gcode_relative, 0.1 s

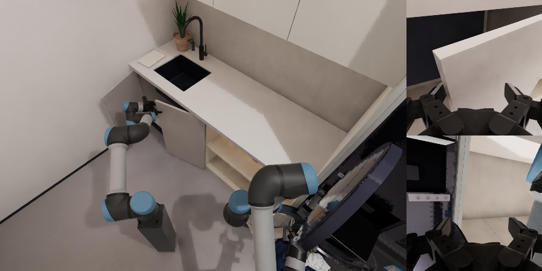R -135 -507 1050, 91 -39 11, 40 90 -15, 85. L 888 290 729, 35 -82 -45, -92 -39 0, 85. Camera -414 -53 2114, 59 -1 -81, -1 -100 0

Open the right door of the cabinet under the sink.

T2 G91 G1 X-3.5 Y1.5 Z0.4
